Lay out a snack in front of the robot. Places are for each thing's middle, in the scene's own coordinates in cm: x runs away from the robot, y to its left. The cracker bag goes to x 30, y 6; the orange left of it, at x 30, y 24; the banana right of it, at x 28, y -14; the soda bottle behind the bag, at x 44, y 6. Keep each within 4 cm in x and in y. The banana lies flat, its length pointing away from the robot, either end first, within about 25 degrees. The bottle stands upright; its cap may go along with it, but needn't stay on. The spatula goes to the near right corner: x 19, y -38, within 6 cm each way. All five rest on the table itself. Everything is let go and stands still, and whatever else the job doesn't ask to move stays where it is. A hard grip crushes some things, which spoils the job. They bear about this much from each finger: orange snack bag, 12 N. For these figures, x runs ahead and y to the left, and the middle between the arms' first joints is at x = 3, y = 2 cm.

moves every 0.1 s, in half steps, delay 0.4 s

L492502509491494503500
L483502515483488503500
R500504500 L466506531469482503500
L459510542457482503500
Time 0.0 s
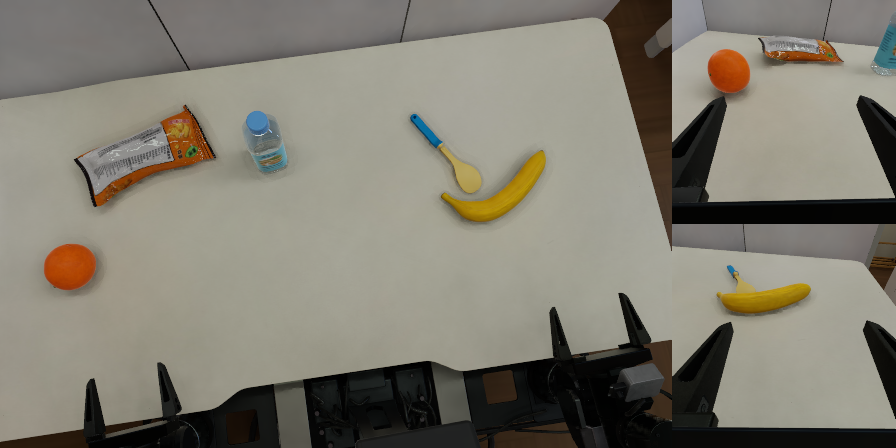C579 R590681256480500598598493520098 L425679232476500597597492524098

L450514555445486499500
L445518560440488496500
L427520563437490489500
L425522571434498485500
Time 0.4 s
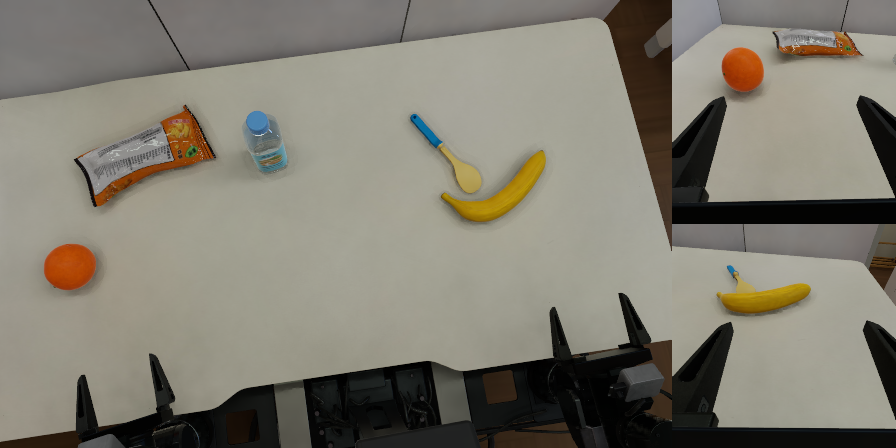C579 R590681256480500598598493520097 L421678235468509594595499532098

L418526576431506476500
L417528581430516470500
L418528577439518467500
L423528572447518465500
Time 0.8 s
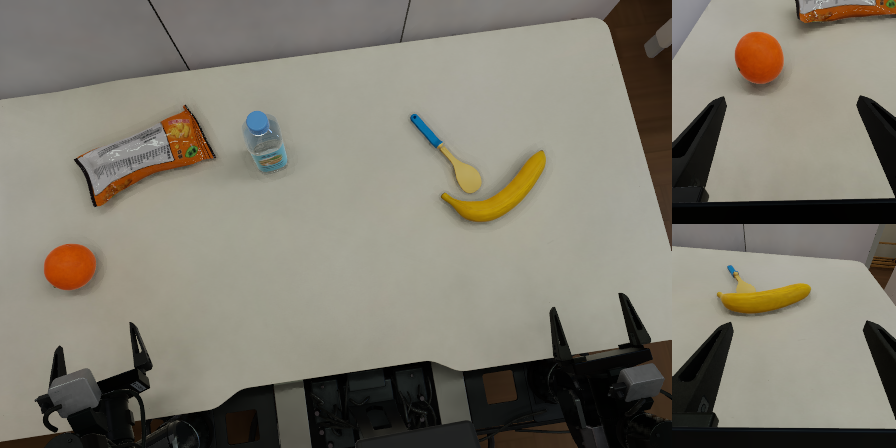C579 R590681256480500598598493520097 L414678244464535587593511534098

L440528555461514469500
L457526537473508477500
L481522517486504487500
L491512507493500495500
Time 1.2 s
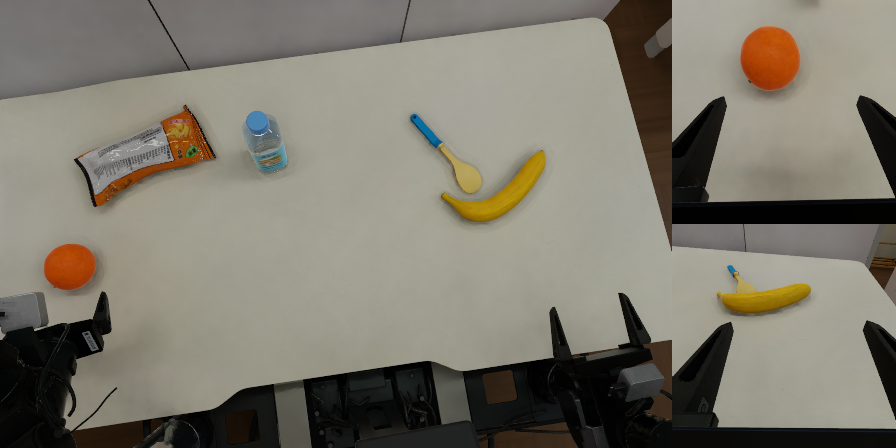C579 R590681256480500598598493520097 L401679256476567570597512522098

L498508500
L498506502
L498506502
L498506502
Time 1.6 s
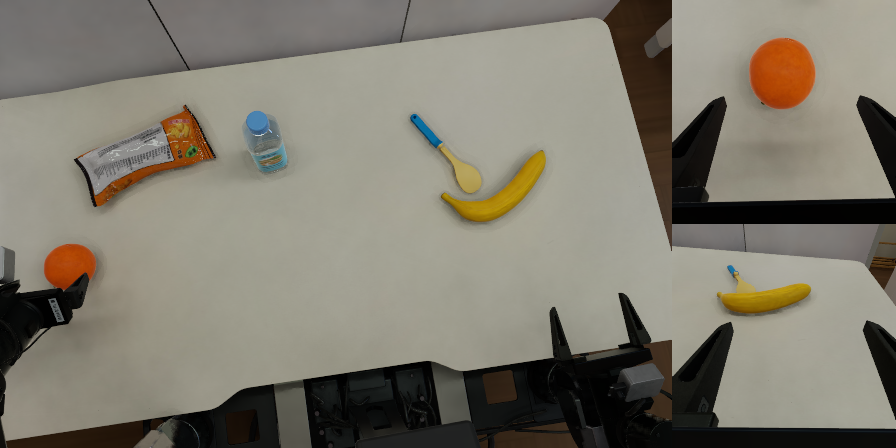C579 R590681256480500598598493520097 L393681264491581558599502514098

L498506500
L500504500
hold
hold
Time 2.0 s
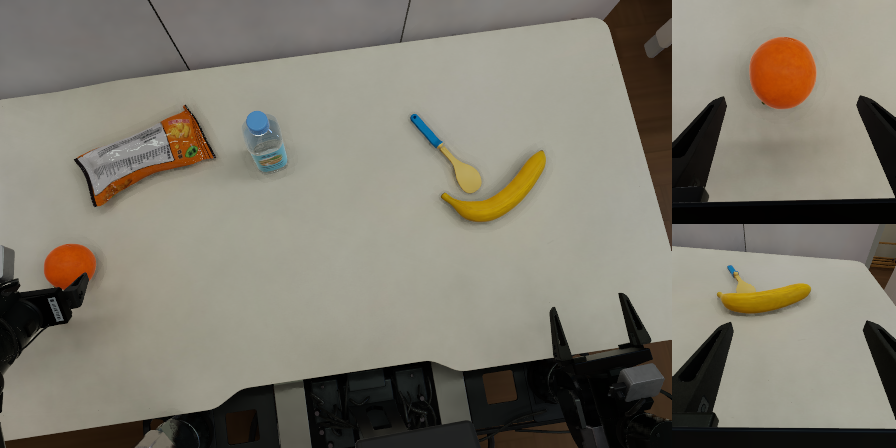C579 R590681256480500598598493520097 L393682264491581557599501514098

hold
L497520508
L493540517
L489568529
L490584537
L495576530
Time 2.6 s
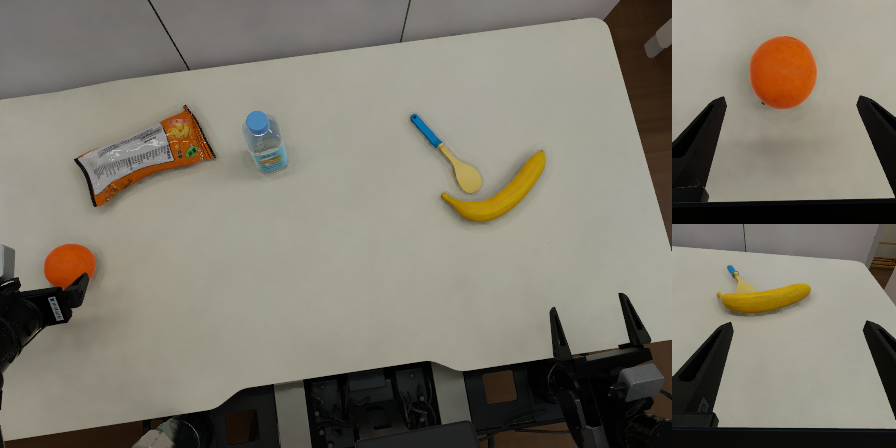C579 R590681256480500598598493520097 L393682265491582557599501514098

L498558522
L499534516500502498490
L500524512500502498490
L501512506502500500460
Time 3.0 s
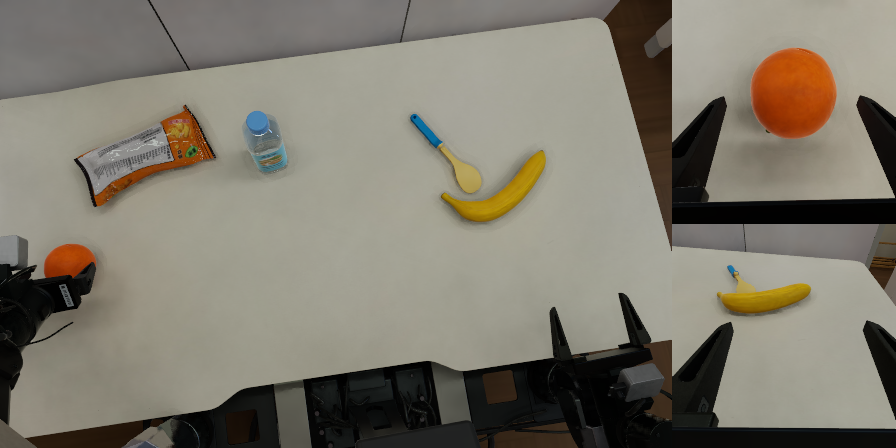C579 R590681256480500598598493520097 L390694270490581557599501514098

L501504504502500500460
L502500502500502500460
L502498502500502500460
L502500502500500500460
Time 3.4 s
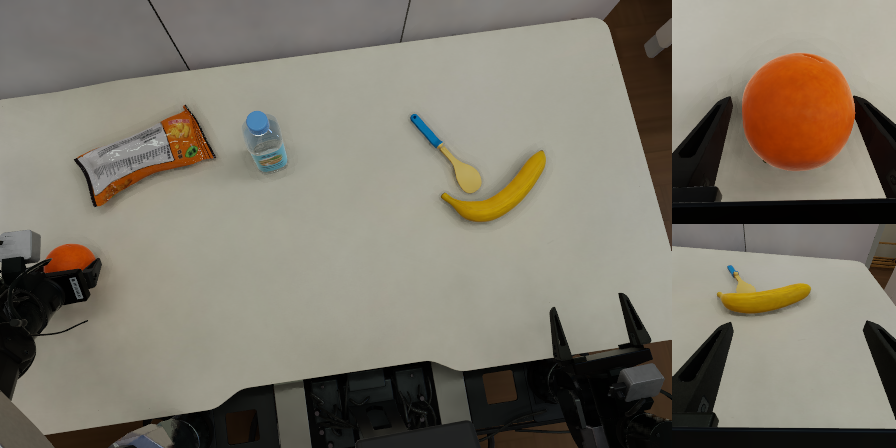C579 R590681256480500598598493520097 L390701272491582557599501514082

L502500502500500500460
L502488502
L502478500
L500456502
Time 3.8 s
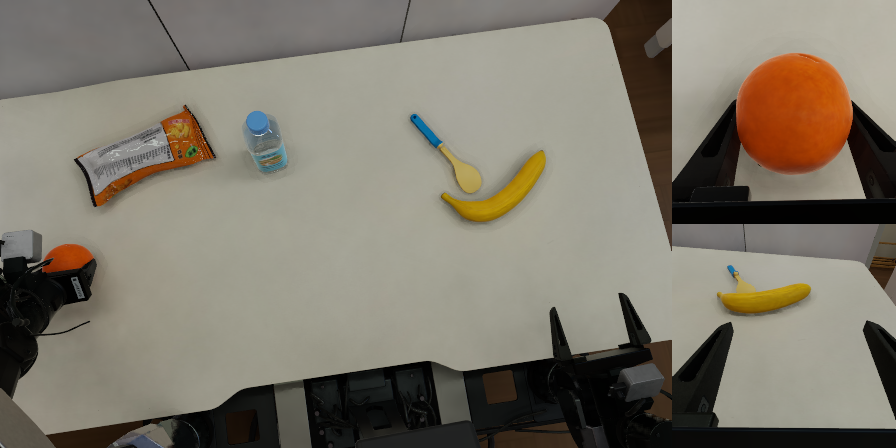C579 R590681256480500598598493520097 L390701273492582557599500514068

L500438502
L497432504506500503490
L498438502507500505490
L498460502505500505490
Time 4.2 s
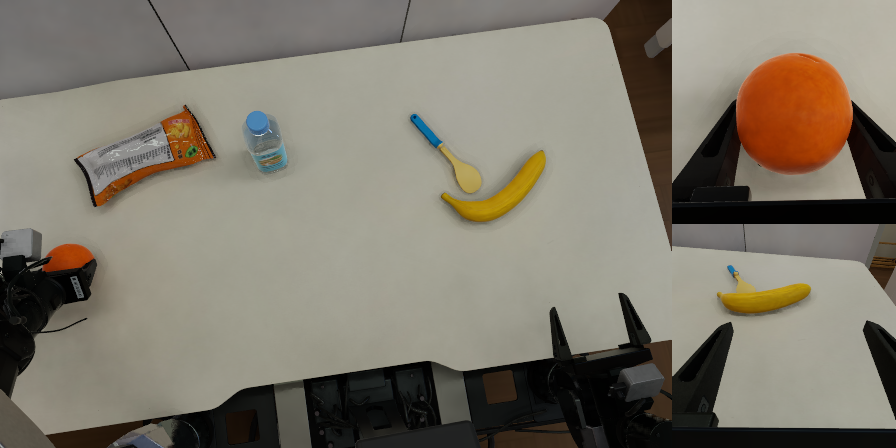C579 R590681256480500598598493520097 L390700272493583555599499514068

L500474500505500505490
L500482500
L500484498
L500486498
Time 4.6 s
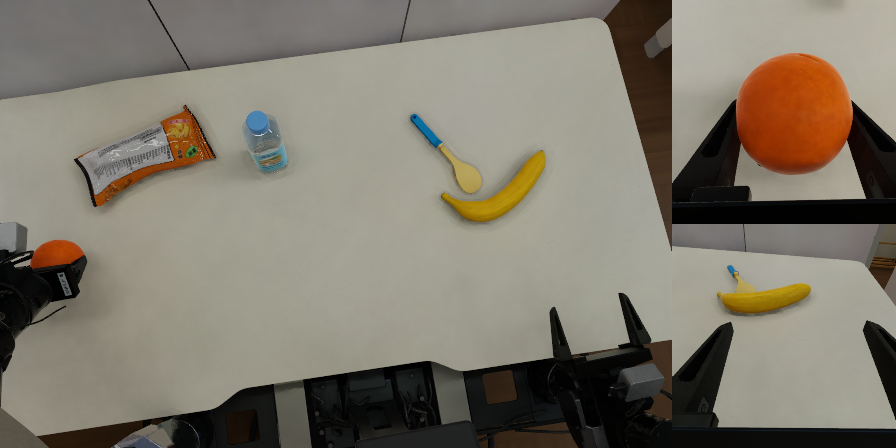C579 R590681256480500598598493520097 L390692273493583555599499514068

L500484498
L500488500
L500494500
hold
hold
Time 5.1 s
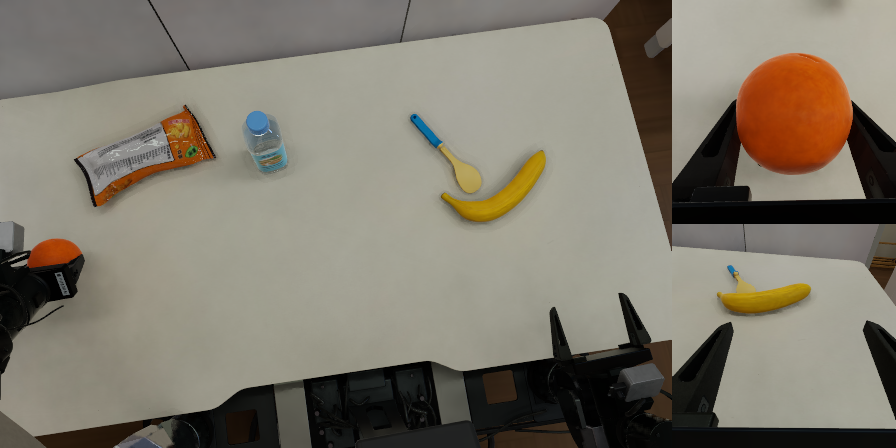C579 R590681256480500598598493520097 L390691273493583556599500514068

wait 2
R504500513488506508500 L520500501
R508502526479510517500 L540500501
R517506545461520526492 L579498503
R521508558452526534492 L603496503
R527504571447532540490 L627494505
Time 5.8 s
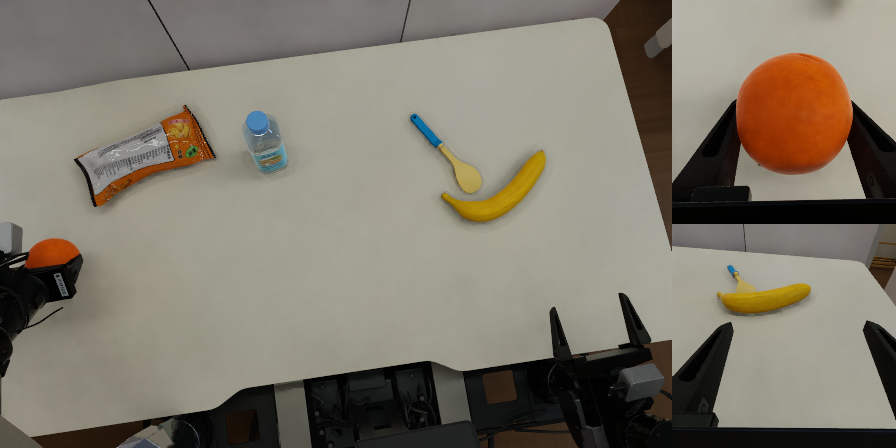C579 R590681257480500598598494520097 L390690273492582557599500514068

R524506575445534539493 L633492504504506501490
R513506579445534539490 L639494505504508501490
R500504583445530539493 L641494503502508502490
R473504577442524533490 L641504503500508502490
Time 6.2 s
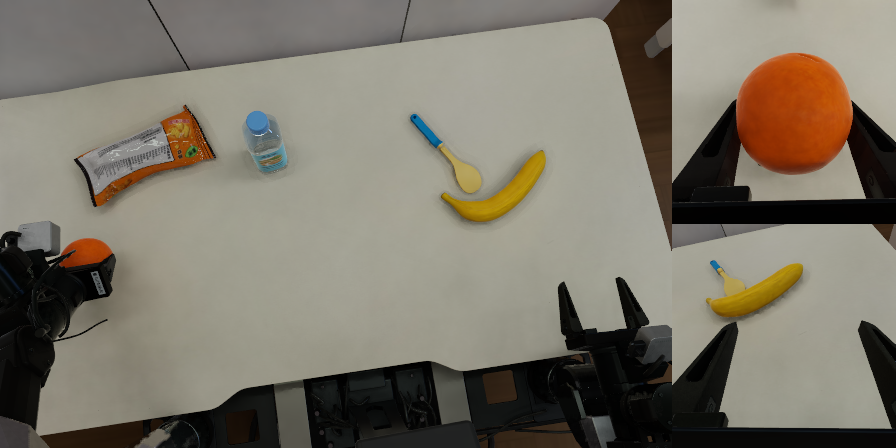C579 R593682265491522597598520505089 L405690273491583556599500517068

R454502571442520529493 L639514503500510500490
R417504557440518520495 L611534502498510500490
R401508548437522516500 L583556502494508501490
R405518549444524505500 L544562501493504503490
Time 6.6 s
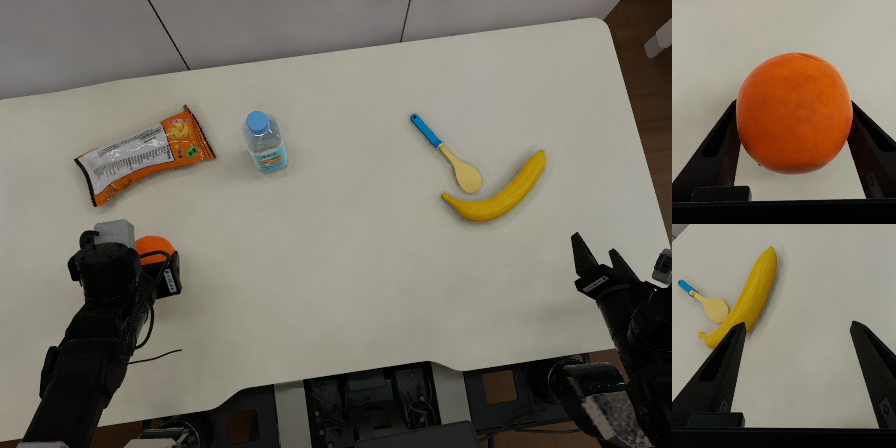C579 R595683280501556583585543469077 L431689274490582557598500518068

R428528557452530496500 L522558500493502505490
R456528547467526492500 L506544499493500503490
R473522540479522492500 L504536501493500503490
R489510518491512494500 L500526502496500501530
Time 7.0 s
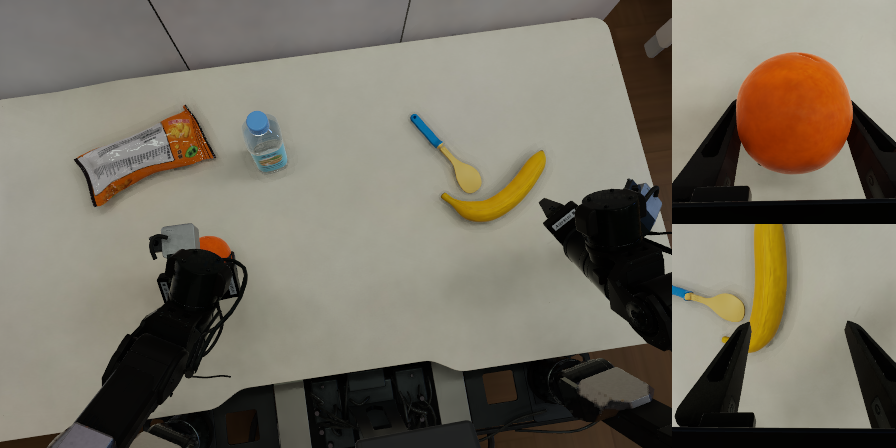C579 R581685290503585552569536437071 L450693274494580559599498514068

R494502509 L500520500496500501530
L500514500496500501525
L500514500496500501506
L500514500
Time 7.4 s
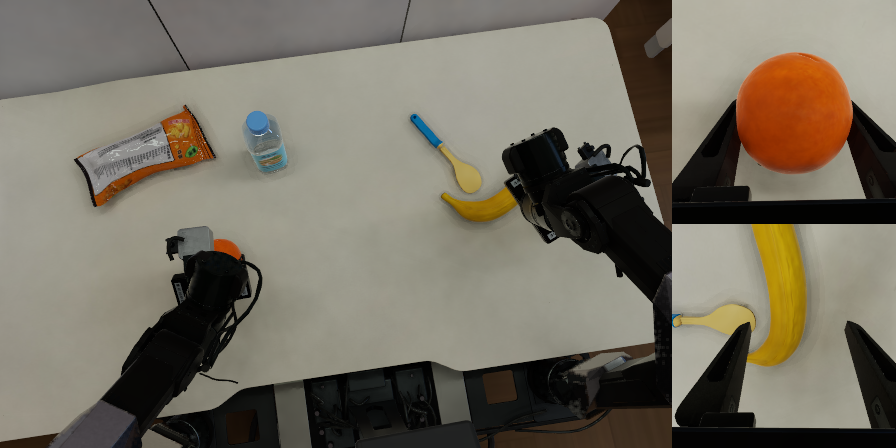C579 R574690297513594531557519420070 L451698274493581559599499513068

L500514500
L498510500
L500506500
hold
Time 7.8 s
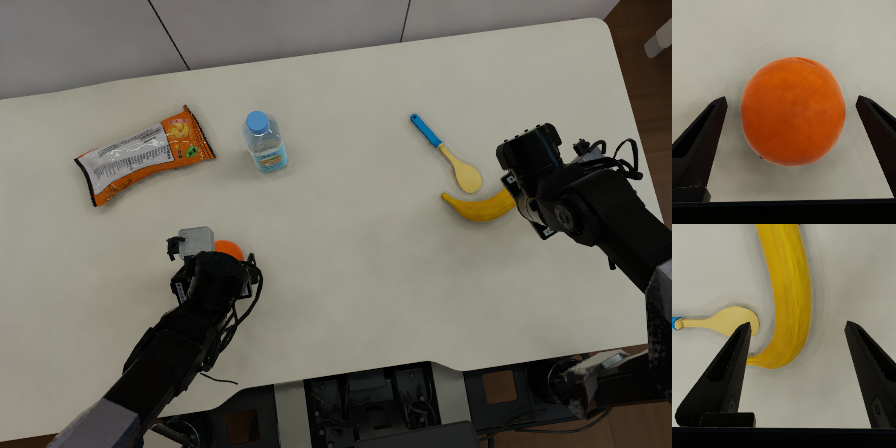C579 R573690298514594530557517420070 L452699274493581559599499513097

hold
hold
hold
R504518511 L501492496
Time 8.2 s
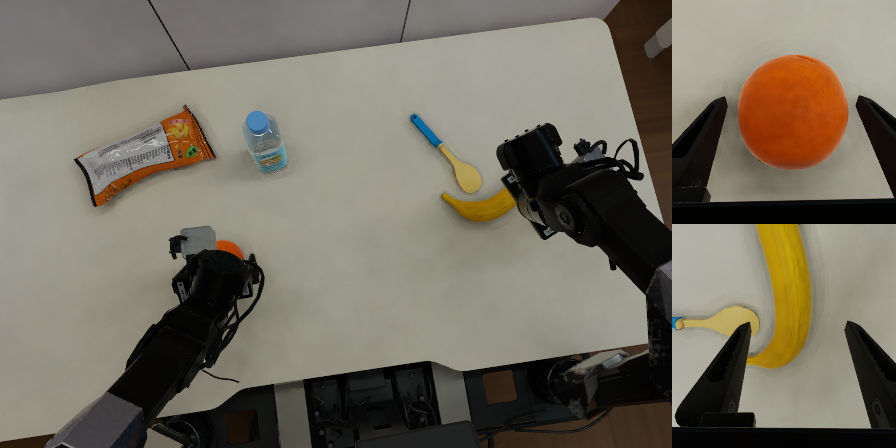C579 R573690298514594531557518420070 L452700274493582557599499513097

R511534520 L499482492
R520558526 L503464484500502500500
R525574531496500499500 L505448481504504499500
R521568522 L506426477509510497500
R516552513 L507414473509514495500
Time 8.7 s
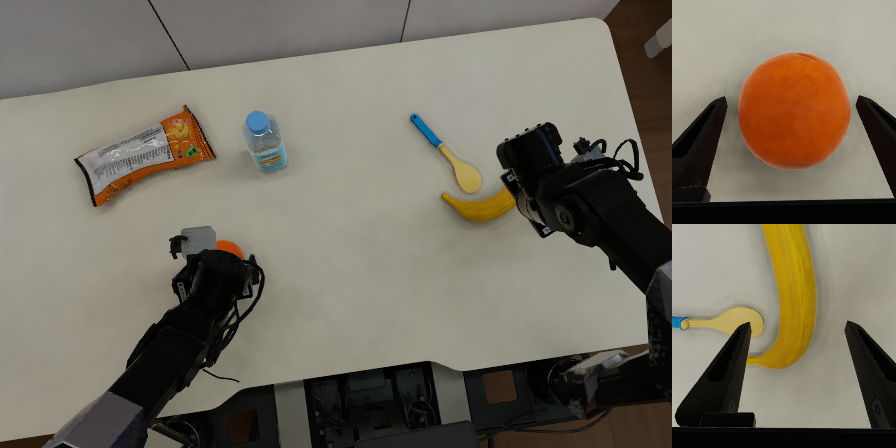C579 R573691300513594533557520420070 L451700274492582556599500513097

R509536506496502501482 L506410477513518494500
R507524505498502502482 L504412478517522495500
R506514501498500500460 L494426489517516497500
R504510499498500500460 L484436499515508496500
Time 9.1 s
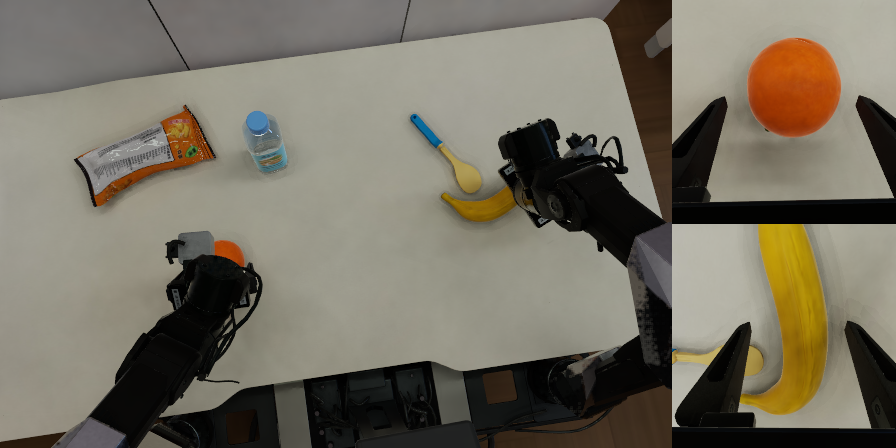C579 R576702305514594532557519420070 L452693269494583555600502509097

R504508499498500500460 L474456510513502496500
R504506499498500500463 L467468517512498498500
R504506499496500499464 L469478515512496498500
R504506499496502499464 L474484512511496498500
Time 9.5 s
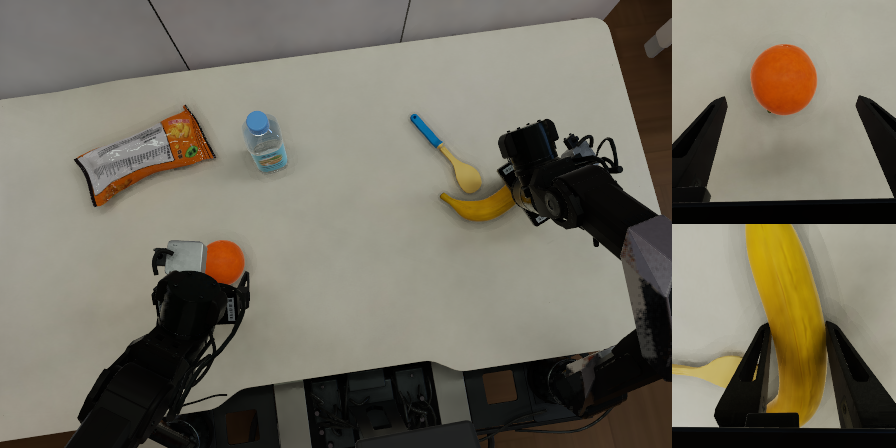C579 R576705306513594532557520420039 L453680267502580560600500496097

R504496499 L485486504508498499500
R502484498 L492488499
R502460498 L497488495
R499442504 L497488495
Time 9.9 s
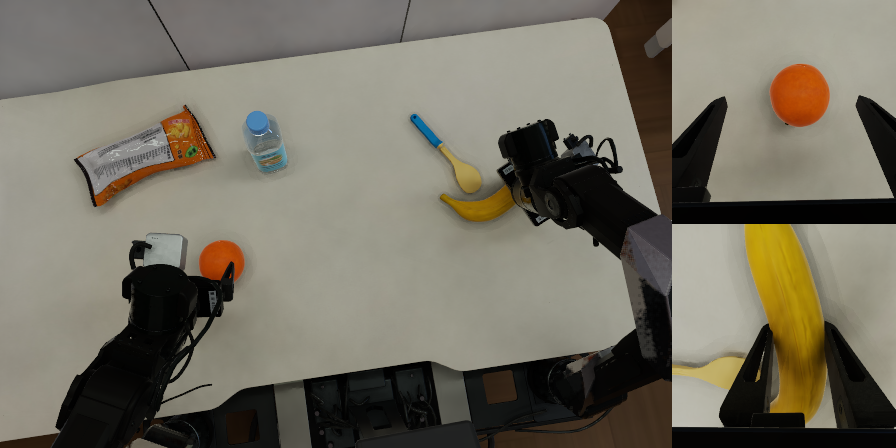C579 R576705306513594532557519420036 L448677270503577564600500496097

R497442508 L499486496
R497450508506500503490 L498486498
R499472504 L498490498
R500486502 L498494498
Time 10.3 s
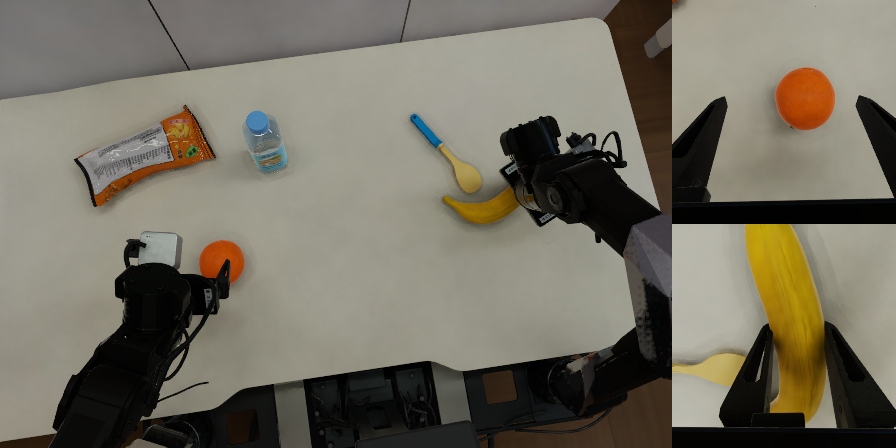C579 R577702305514595528557515419036 L447677271502576565600500496097

R500494502
R500494502
R500494502
R500494502
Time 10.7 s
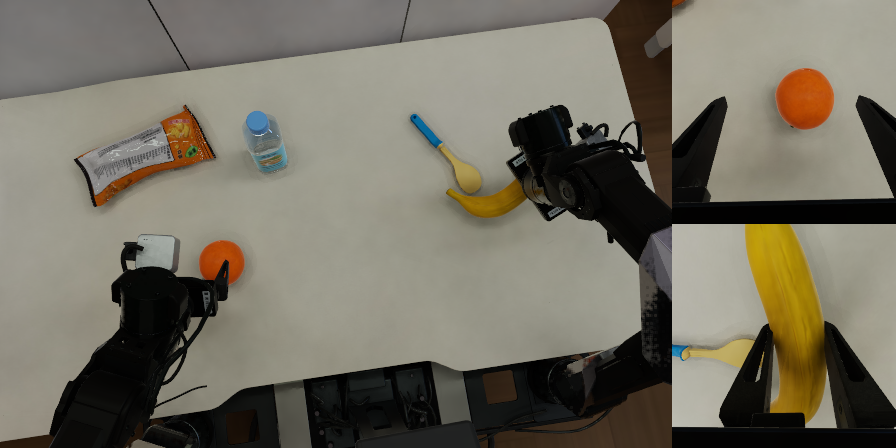C579 R577695306514594530557517420036 L447676270503575566600500496097

R498496502
hold
hold
hold
R489498492500486500490 L490500511500506502500
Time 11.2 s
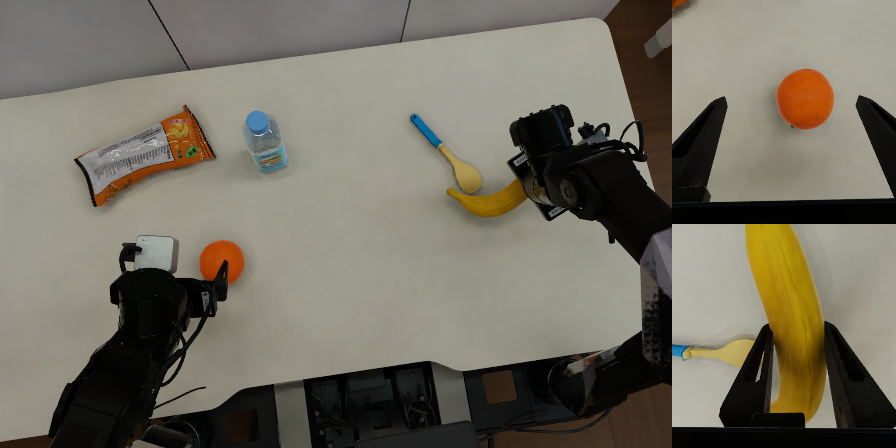C579 R577695306514594530557518420036 L446675270503575566600500496097

R478498486500474500490 L483500519499512504500
R462500475500456500490 L465502539497522508500
R449504467500442500490 L453504553496530512500
R442504460500434500490 L434514568491532515500
R440502458500430500490 L427520575489538516500
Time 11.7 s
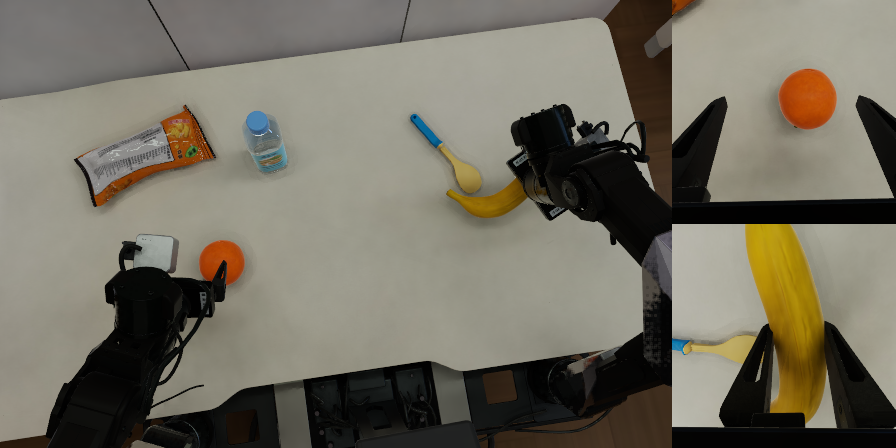C579 R576694306512594531561518423036 L445675271504575566600501492097

R438504457500428500490 L422524580487540516500
R438508459500430500490 L422528580485540516500
R440516459500430500490 L424534580485540516495
R442522460500430498490 L424540578485542516495
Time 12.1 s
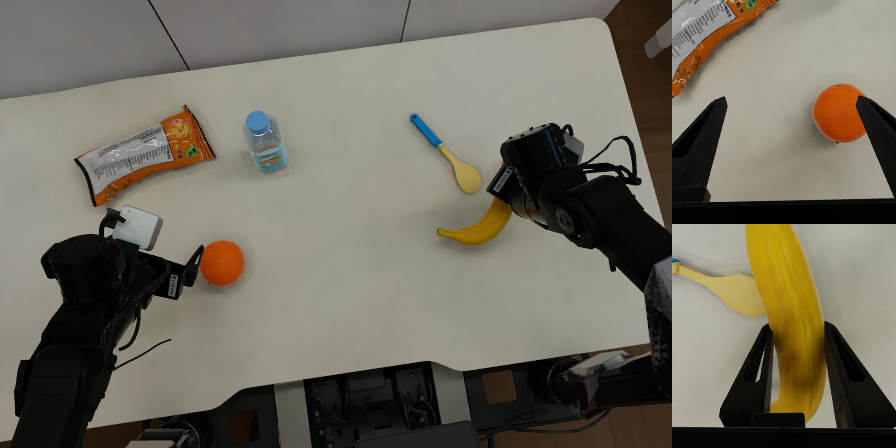C579 R566694300498594534587518455036 L437672280514574566593512466097

R455532466498442498490 L427552575486542514500
R464538472498452500490 L431562574486540512500
R479542480498474500490 L443570561486534510500
R488546486496492497490 L455574551487528508500
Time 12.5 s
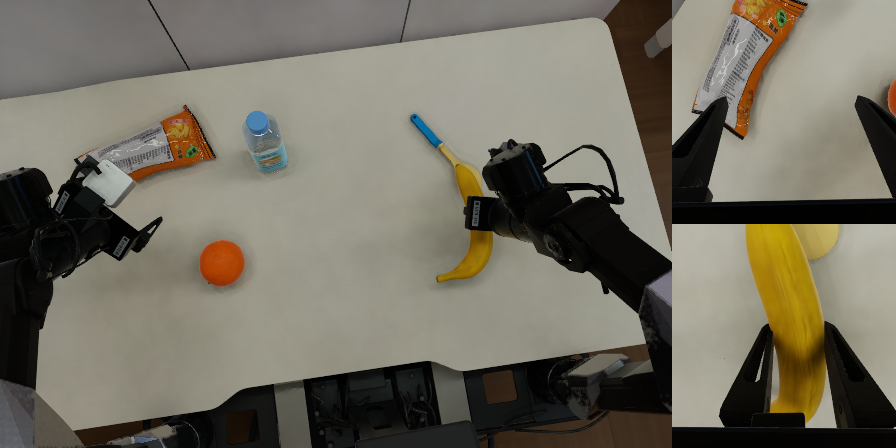C579 R554695293481594529598518504036 L423672294522579558574525438094

R495538491 L472564534487522504500
R499530494 L480556525489516502500
R499518496498500498534 L492540513492508499500
R501510496498500498534 L497530506494500497500
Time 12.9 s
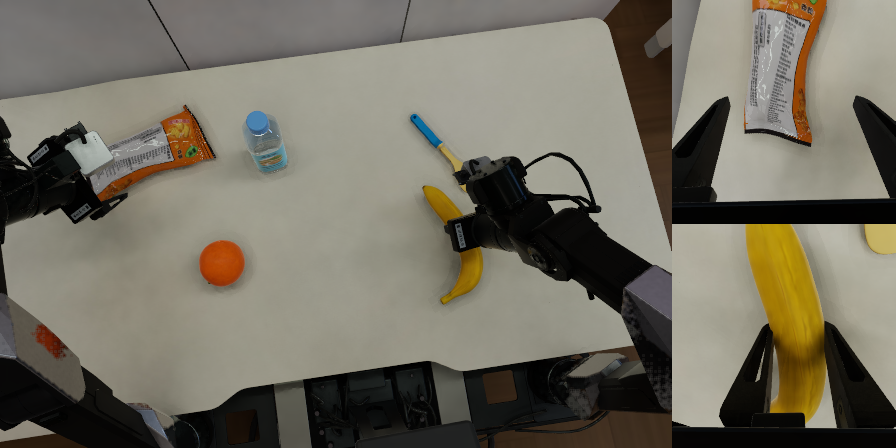C579 R548700289474593524593519531036 L411677306526584548550531419092

R499506496500498500529 L500520502494500497500
R500506498500500500509 L502516502
R501506496 L502514502
R500504498 L502520500494500497500
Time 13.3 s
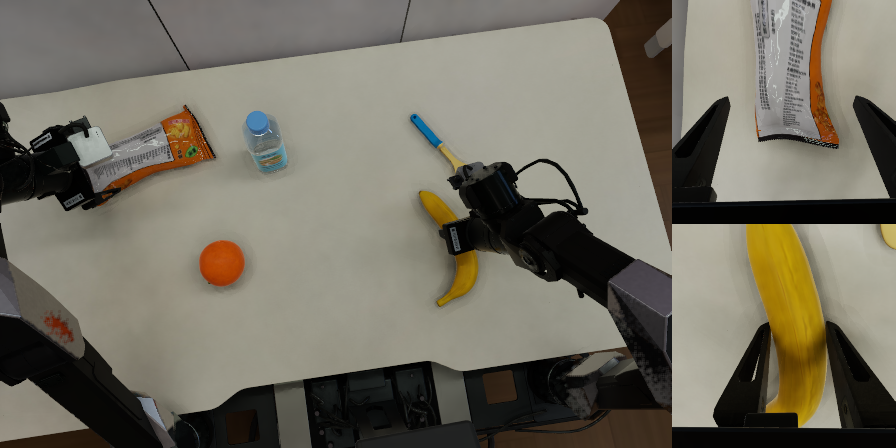C579 R547704288474594523593518531041 L408683310527586543541530414092

R500504498 L502516500
L500510500
L500506500
hold
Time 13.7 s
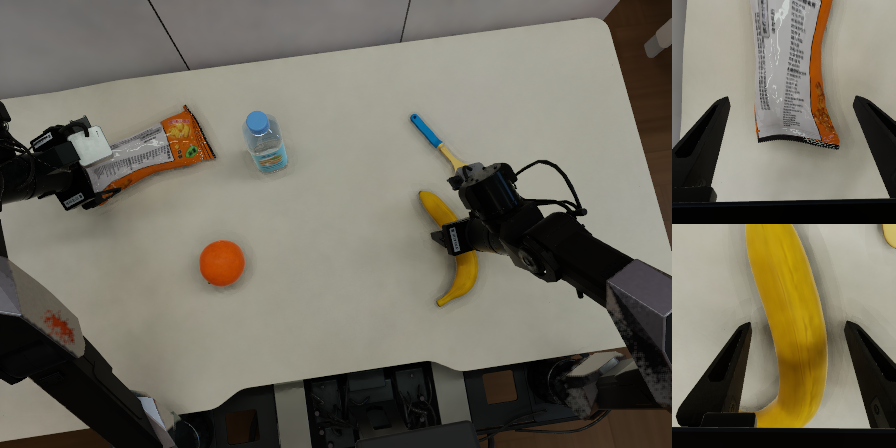C579 R547705288474594523593519531070 L408683310528586543541530414092

hold
hold
hold
R503490496 L505512507
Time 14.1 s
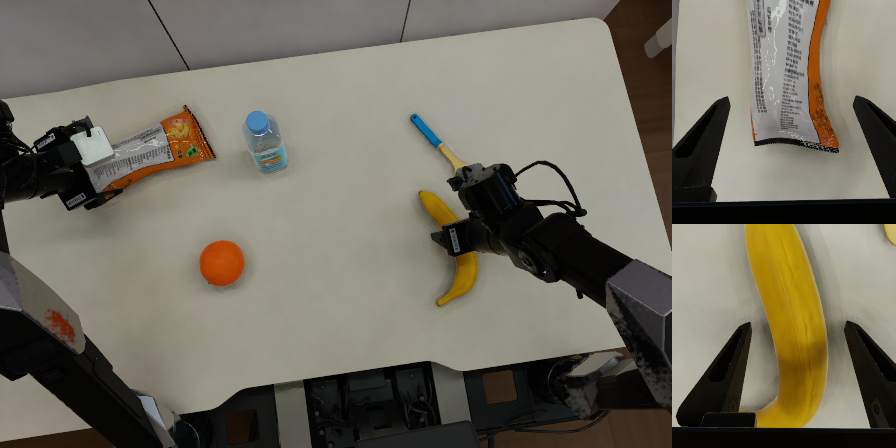C579 R547705288474594523593518531070 L408685311528587541542528413092

R505480495 L510526516
R510460491 L517550529
R509442493 L526568537500504500500
R513428492504500503495 L527570533500504500495
R515424492504500503495 L524562528498502500495
R513430496504500503495 L517544521500502500495
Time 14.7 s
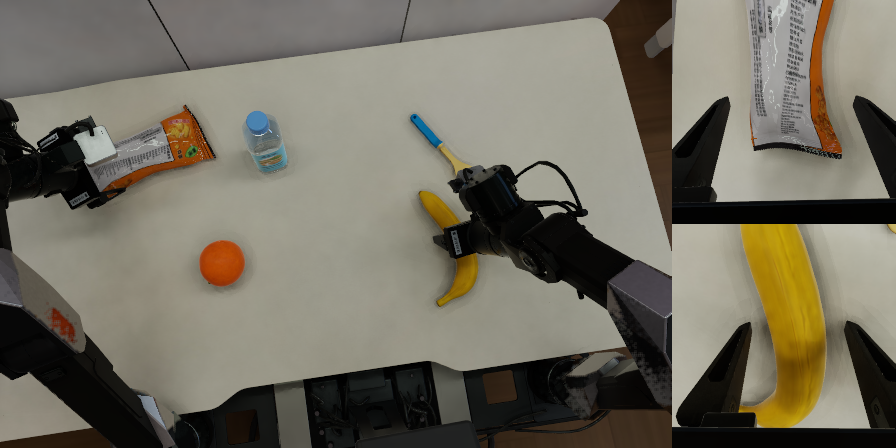C579 R549704286475595521594518530070 L408688312528586542542528414092

R508440499504502503495 L513532516500502502495
R509460497502502502495 L511522510500500502495
R511474496502502502495 L509514510500500500495
R509486497500502502495 L507508505500500500495
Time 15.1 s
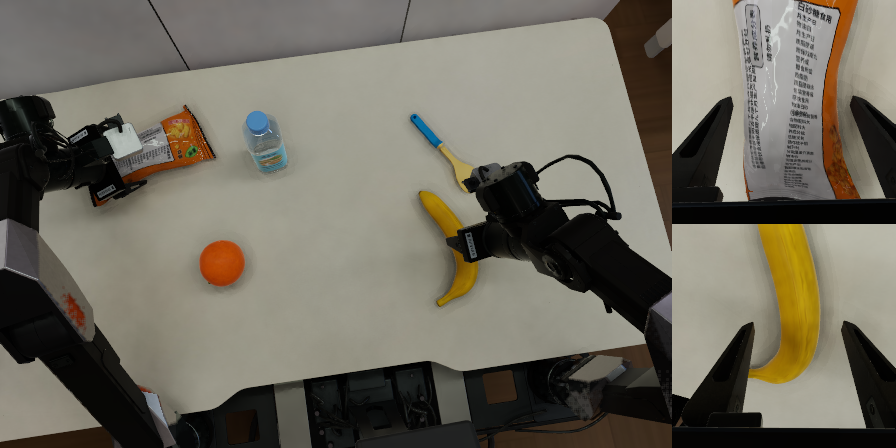C579 R551692283475595521593517531065 L412700318529586541541528413087

R504490501502500502495 L503504505500500500495
R501494504502500500495 L503500505502502500495
R502496502500500500495 L504500503502502500495
R502496502500500502495 L504500503502500500495
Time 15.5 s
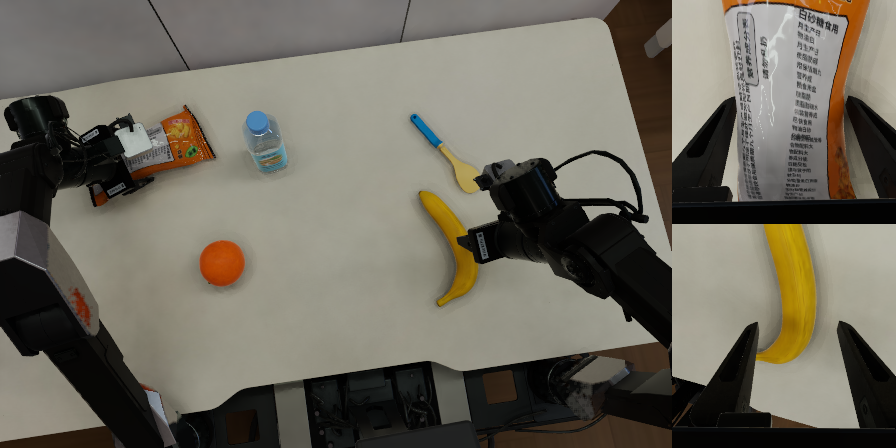C579 R552686282475594522594518531058 L414704320529587541541527413081

R502496502502502502495 L503498505502500502495
R502496502502502500495 L502498500500502502495
R500498500500500500495 L502498500500500502495
R500500500500500500495 L502500500500500500495
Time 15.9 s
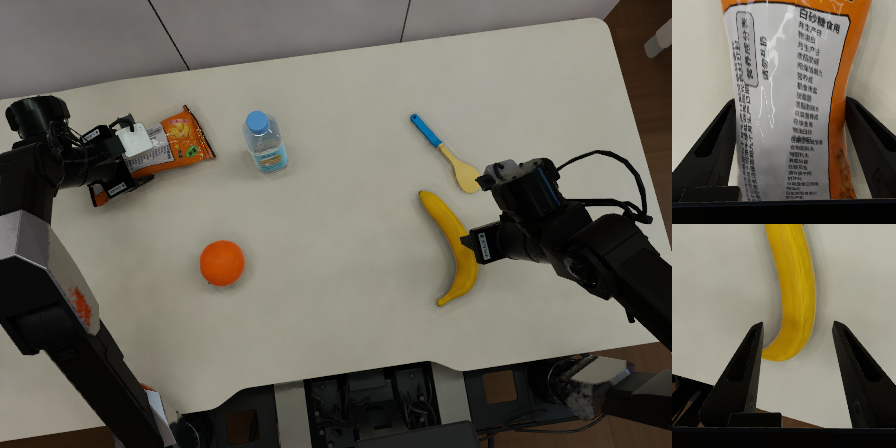C579 R553686282475594522593518531051 L414704320530586541541527413074

L500500500500500500495
L500498500500500500508
hold
hold
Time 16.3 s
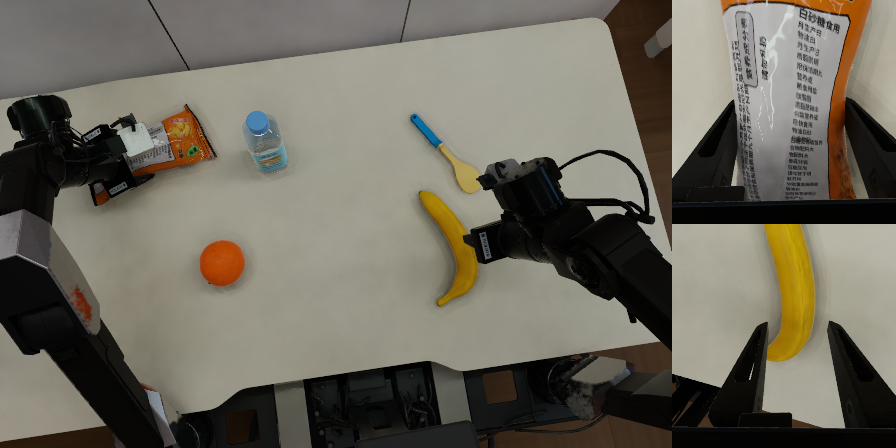C579 R553685282475594522593518531044 L414704320529586541541527413071

hold
L500488498
L500478498
L501456496
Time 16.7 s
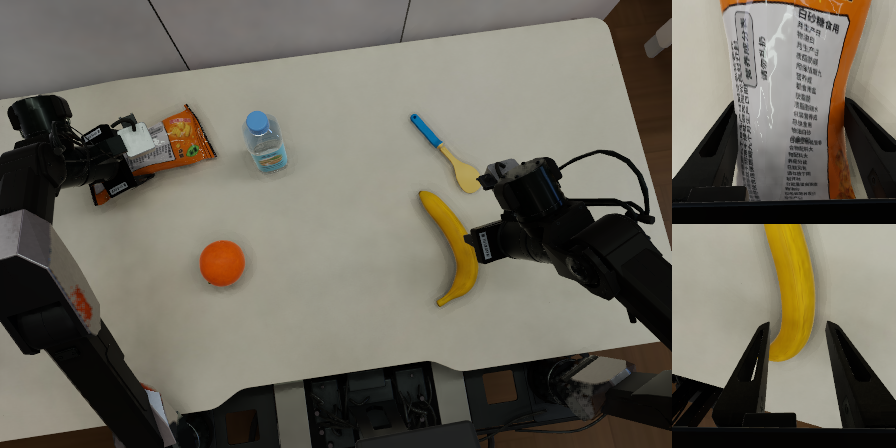C579 R553685282475594522593518531042 L414704320529586541541527413070

L501440494
L499442494
L499450496
L498468498
L498480500
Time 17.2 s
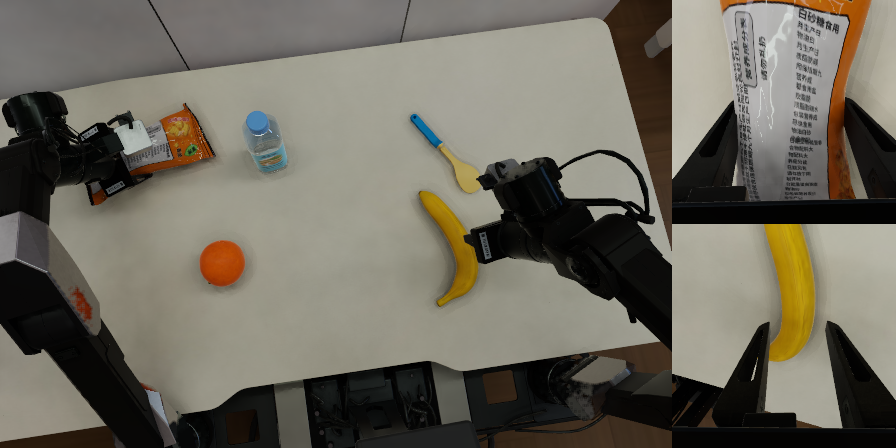C579 R553685282475594522593518531042 L414700319530587539541526412070

L498490500
L498490500
L498492500
L498492500
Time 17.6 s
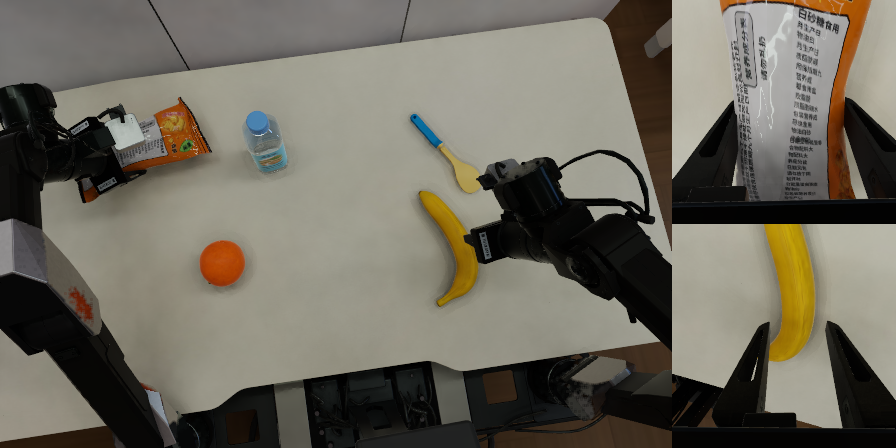C579 R553685282475594522593518531042 L414694319529587540541526413070

L498494500
L500494498
L500494498
L500494500
